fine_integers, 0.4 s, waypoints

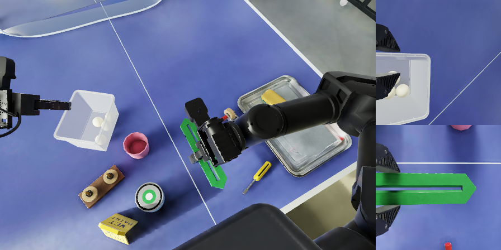R 308 -141 93, 18 0 -98, -1 -100 -1, 56. L 652 212 166, 36 -36 -86, -60 -80 9, 36. Camera 145 5 756, 39 -20 -90, -45 -89 0
30786,-14066,9267,-31248,152,-2791,5572,65228,21239,16601,26788,-8525,6905,3557

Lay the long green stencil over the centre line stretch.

31271,-7679,2209,-31262,48,-2715,4144,65242,21233,16618,26802,-8524,6897,3580
